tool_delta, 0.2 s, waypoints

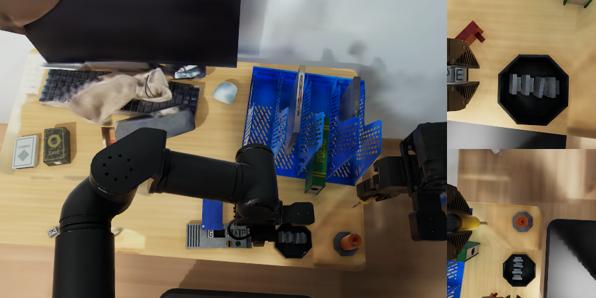R 317 832 195, 0 100 0, -100 0 0, 22. L 88 1045 144, 1 100 0, 2 0 -100, 19. Camera 1071, 0 94 34, 100 0 0

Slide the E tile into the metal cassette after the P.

R500500500500500500478 L497501501500500500481
